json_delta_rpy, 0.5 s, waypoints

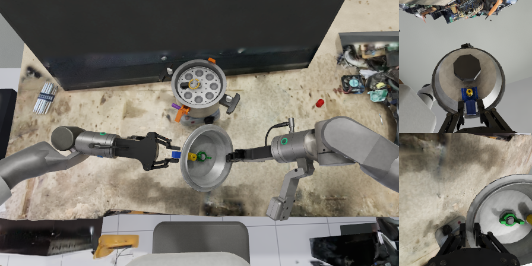R 324 -78 175, 10 62 -78, -13 78 61, 13. L 324 57 218, -15 -99 5, 92 -12 36, 21. Camera 146 0 849, 34 0 -94, 0 -100 0

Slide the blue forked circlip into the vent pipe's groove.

{"right": {"position": {"x": -0.1, "y": 0.2, "z": 0.1}, "grip": 0.00}, "left": {"position": {"x": 4.1, "y": 29.3, "z": -1.6}, "rotation": {"roll": 0.1, "pitch": 0.1, "yaw": 0.0}, "grip": 0.27}}
